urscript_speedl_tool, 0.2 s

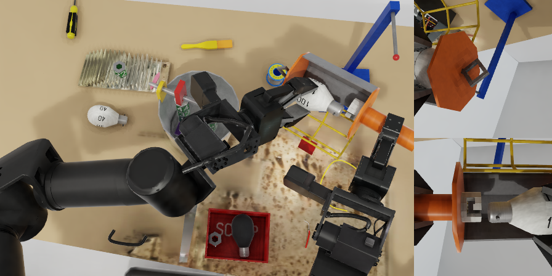R 307 727 223, 44 3 90, -16 -98 11, 30. L 170 745 284, 84 28 46, 6 -90 44, 50. Camera 1087, 0 96 27, 100 0 0

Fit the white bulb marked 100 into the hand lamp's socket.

speedl(in_tool([0.000, 0.000, 0.000, 0.00, 0.00, 0.00]), a=5) # right
rq_move(255) # right
speedl(in_tool([0.006, -0.002, 0.059, 0.00, -0.01, -0.01]), a=5) # left
rq_move(234) # left
